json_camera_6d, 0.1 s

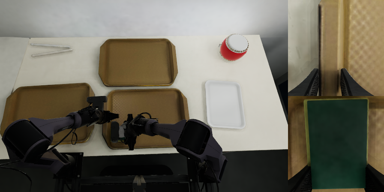R -83 186 913, -29 34 90, -6 -94 33, 56. L -193 103 925, 6 11 99, 100 -6 -5, 27. Camera 942, 2 -36 -93
{"right": {"position": [-0.083, 0.186, 0.913], "rotation": [-0.957, -0.044, -0.288, -0.058, -0.941, 0.335], "gripper": 0.056}, "left": {"position": [-0.193, 0.103, 0.925], "rotation": [-0.056, -0.992, 0.111, 0.997, -0.062, -0.052], "gripper": 0.027}}

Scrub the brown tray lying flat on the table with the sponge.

{"right": {"position": [-0.073, 0.201, 0.902], "rotation": [-0.964, -0.055, -0.260, -0.045, -0.931, 0.363], "gripper": 0.015}, "left": {"position": [-0.193, 0.103, 0.925], "rotation": [-0.056, -0.992, 0.111, 0.997, -0.062, -0.052], "gripper": 0.000}}
